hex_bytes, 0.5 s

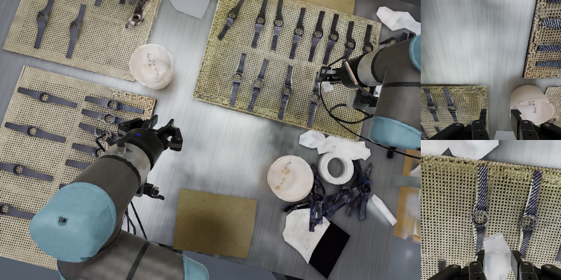R 383 572 243, 3 96 26, -99 -1 14, 37. L -96 484 89, 14 83 54, -97 1 25, 36. Camera 708, 4 99 10, 100 -4 0

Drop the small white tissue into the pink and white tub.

DE590B59082886287CFFF7FB7FD801800800800974
